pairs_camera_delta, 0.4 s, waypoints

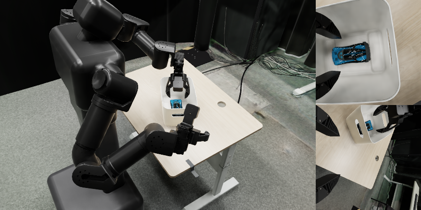R 163 109 1167, 36 -6 93, 90 29 -33, 84. L 105 -45 1460, 2 69 72, -100 -5 7, 75. Camera 1099, 0 -72 -70

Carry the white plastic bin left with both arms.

R: position x=-49 y=-88 z=+87 rotation rx=-4.5 ry=-9.4 rz=-9.6 grip=-20 | L: position x=+5 y=-75 z=-25 rotation rx=+2.4 ry=+23.1 rz=+16.2 grip=-21
